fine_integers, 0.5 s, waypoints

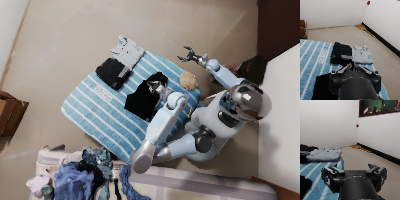R 506 -318 161, 96 12 -25, 13 -99 0, 103. L 465 129 408, 76 -7 -64, 7 -98 18, 10. Camera 238 373 1414, 13 -16 -98, -74 -67 1
50581,-31821,16076,-24218,-1558,-18739,10340,46527,12920,40830,27221,2053,12561,977

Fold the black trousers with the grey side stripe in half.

50582,-31801,16060,-24222,-1563,-18740,10340,46584,8650,36377,27407,2013,12217,0
